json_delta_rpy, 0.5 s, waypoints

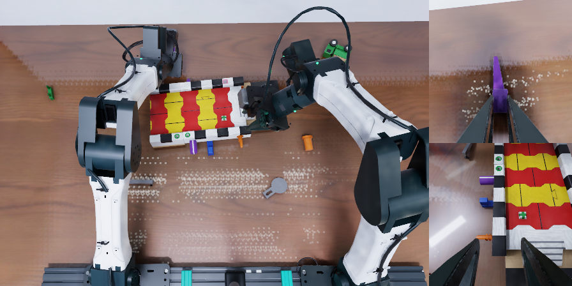R 372 -37 113, -7 70 -71, 99 10 1, 46. L 619 184 19, 66 -9 -75, -14 -99 0, 16. Camera 54 30 794, 35 2 -93, 0 -100 -2

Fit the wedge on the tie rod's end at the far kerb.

{"right": {"position": {"x": 1.2, "y": -0.8, "z": 2.9}, "rotation": {"roll": -0.1, "pitch": -0.2, "yaw": -0.3}}, "left": {"position": {"x": -0.9, "y": -1.2, "z": -1.0}, "rotation": {"roll": 0.0, "pitch": 0.4, "yaw": 0.2}, "grip": 0.00}}
